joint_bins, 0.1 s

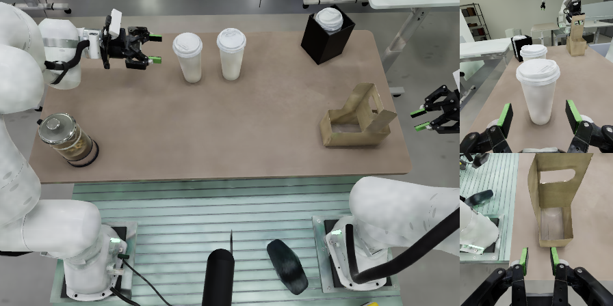R joints -22 -20 -26 -142 21 90 -140, 267 -539 155, -1 71 -71, 100 1 -1, 35. L joints -2 17 6 -121 -84 95 143, 554 187 144, 4 -98 -17, -100 -3 -4, 82. Camera -147 3 886, 41 -2 -91, -3 -100 1

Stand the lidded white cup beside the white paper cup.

done
